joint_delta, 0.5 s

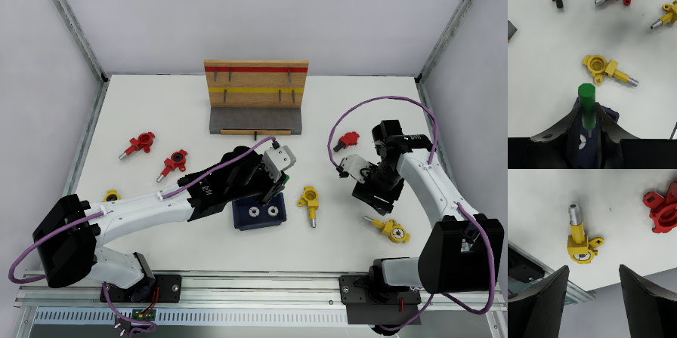R joints 3 77 57 -68 -1 -58, 203 -322 106, 4 0 -100, 87 -48 3, 54. L joints -57 79 52 0 3 2, 221 -46 173, 44 -77 -47, -87 -50 0, 15. Camera -174 16 938, 50 0 -87, 1 -100 0

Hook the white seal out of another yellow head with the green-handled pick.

R509466468476499500501 L500500500500500500485
